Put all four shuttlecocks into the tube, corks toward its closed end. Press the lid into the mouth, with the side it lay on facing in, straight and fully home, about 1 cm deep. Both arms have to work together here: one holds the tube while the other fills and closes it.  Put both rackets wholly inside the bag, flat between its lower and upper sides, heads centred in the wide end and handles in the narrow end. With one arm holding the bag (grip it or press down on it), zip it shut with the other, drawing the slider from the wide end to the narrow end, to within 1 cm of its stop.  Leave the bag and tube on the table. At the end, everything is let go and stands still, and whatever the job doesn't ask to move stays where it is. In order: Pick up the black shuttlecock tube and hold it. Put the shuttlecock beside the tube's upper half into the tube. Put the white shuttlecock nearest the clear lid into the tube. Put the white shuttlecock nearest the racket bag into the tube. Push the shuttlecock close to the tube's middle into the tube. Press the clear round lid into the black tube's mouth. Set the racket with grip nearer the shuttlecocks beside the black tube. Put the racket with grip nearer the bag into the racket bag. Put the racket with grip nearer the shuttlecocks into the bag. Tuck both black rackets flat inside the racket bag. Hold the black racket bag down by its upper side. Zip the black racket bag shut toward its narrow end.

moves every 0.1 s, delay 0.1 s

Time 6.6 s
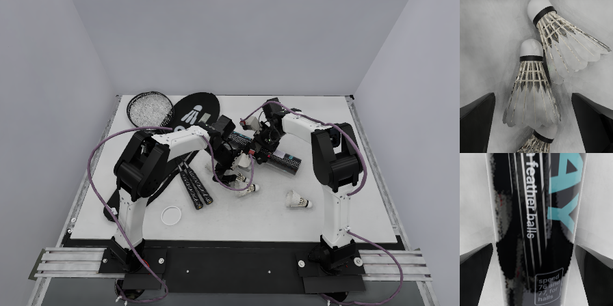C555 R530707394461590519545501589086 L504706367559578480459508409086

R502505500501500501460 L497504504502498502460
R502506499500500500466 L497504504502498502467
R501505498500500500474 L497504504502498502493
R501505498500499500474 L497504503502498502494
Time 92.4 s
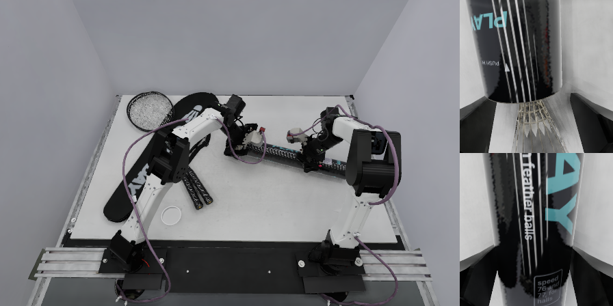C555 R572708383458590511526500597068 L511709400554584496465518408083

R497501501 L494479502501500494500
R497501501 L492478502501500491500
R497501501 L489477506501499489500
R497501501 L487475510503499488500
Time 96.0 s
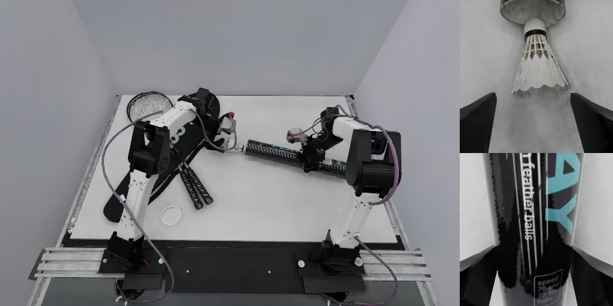C555 R572708383458590511526500597068 L494704406576565489473516405083

R497501501 L495500493494504495500
R497501501 L495500494495503496500
R497501501 L493502496495502497500
R497501501 L492502498495501497500
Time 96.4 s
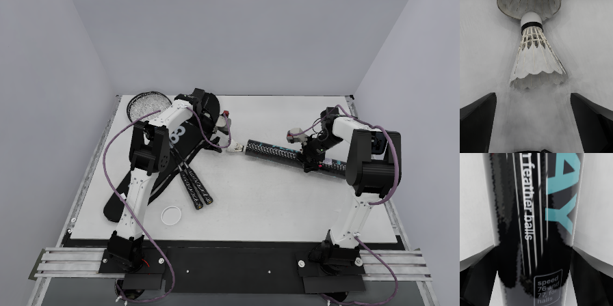C555 R572708383458590511526500597068 L493704406577561485471514405083

R497501501 L493502499496501497500
R497501501 L494503497496501498500
R497501501 L496503497497501498500
R497501501 L498501497
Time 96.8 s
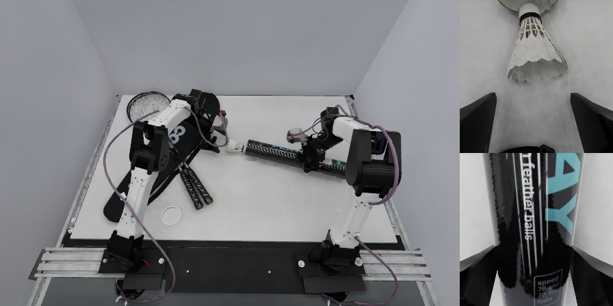C555 R572708383458590511526500597068 L491706406579560483471512405083

R497501501 L499500497
R497501501 L499500498498500499460
R497501501 L498500498498500499460
R497501501 L498500498498500500460
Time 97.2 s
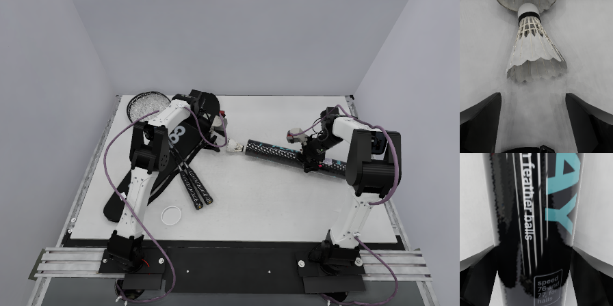C555 R572708383458590511526500597068 L491706406579559483470512405059

R497501501 L498500498498500500487
R497501501 L499500498498499500492
R497501501
R497501501
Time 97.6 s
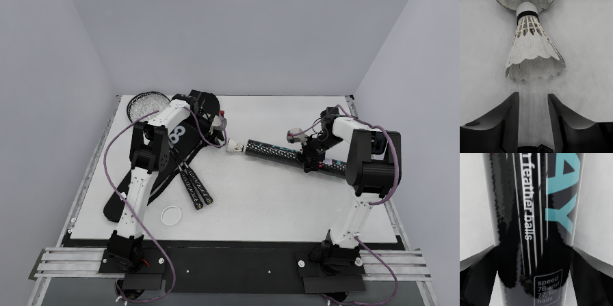C555 R572708383458590511526500597068 L490706406579559482470511405033

R497501501
R497501501
R497501501
R497501501
R497501501
R497501501
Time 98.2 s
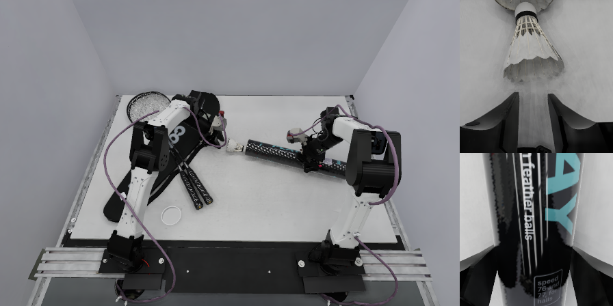C555 R572708383458590511526500597068 L490706406579559482470510405033

R497501501 L500498501
R497501501 L500497501
R497501501 L500497501
R497501501 L500497501
R496501501 L500497501
R497501501 L500497501
R497501501 L500497501
R497501501 L500497501
R497501501 L502496500
R497501501 L504496500
R497501501 L508494500
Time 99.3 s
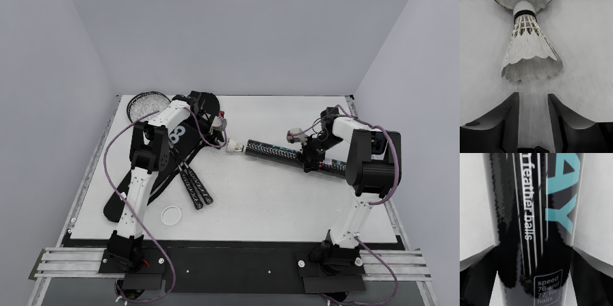C555 R572708383458590511526500597068 L490707405579559482471509405033

R497501501 L513492499
R497501501 L517492497
R497501501 L521491497
R496501501 L525491496
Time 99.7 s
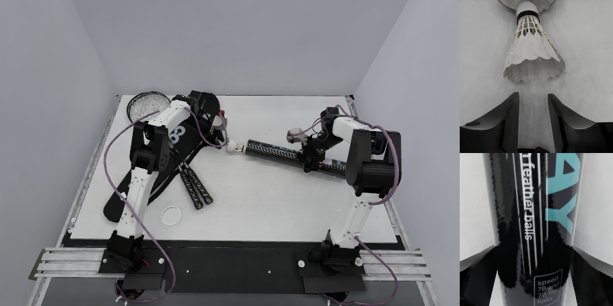C555 R572708383458590511526500597068 L492707406579559482473508404033

R497501501 L527492495
R497501501 L526492496
R497501501 L523492497
R497501501 L518493498
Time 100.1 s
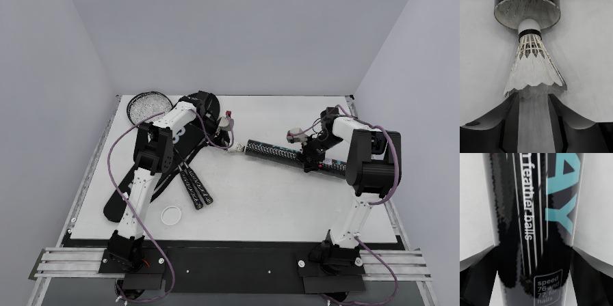C555 R572708383458590511526500597068 L497706404579558481472508404033

R497501501 L516493498
R497501501 L514493498
R497501501 L515494498
R497501501 L514494497
